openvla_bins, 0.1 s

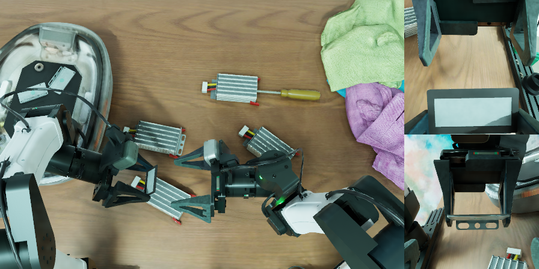R -44 92 768, -100 1 4, 2 -77 63, 89. L -110 93 777, 89 30 35, -1 77 -64, 64. Camera 906, 1 -33 -94

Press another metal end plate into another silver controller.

128 128 128 128 128 128 255 128 128 128 128 128 128 166
